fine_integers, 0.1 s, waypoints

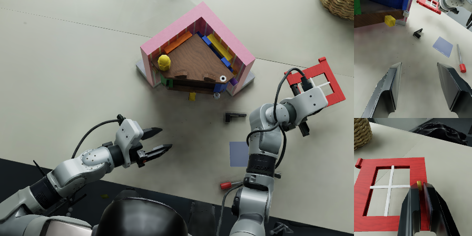R 405 -316 69, 50 -77 -39, -85 -53 -2, 6. L 245 34 72, 56 -77 -31, -69 -64 33, 45. Camera 77 -32 936, 25 5 -97, 20 -98 0
40521,-31603,6861,19713,-11122,13198,556,24549,3393,7169,20015,-6023,12168,4470

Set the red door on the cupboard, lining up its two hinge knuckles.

42739,-35270,12732,18912,-7746,16413,0,24510,3421,7200,19927,-5994,12206,4516
